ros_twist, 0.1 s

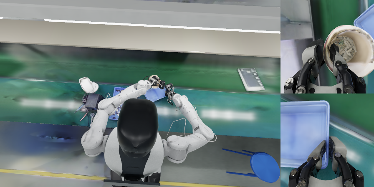R 533 -271 53, 64 38 -67, 48 -88 -5, 6. L 584 -156 209, 63 -57 -53, -60 7 -79, 11. Camera 16 -23 1234, 37 2 -93, 7 -100 1

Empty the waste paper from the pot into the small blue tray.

right_twist: {linear: {x: 0.000, y: 0.000, z: 0.000}, angular: {x: 0.00, y: 0.00, z: 0.00}}
right_gripper: {position: 0.000}
left_twist: {linear: {x: -0.078, y: -0.025, z: -0.071}, angular: {x: 0.32, y: -1.00, z: 0.05}}
left_gripper: {position: 0.000}
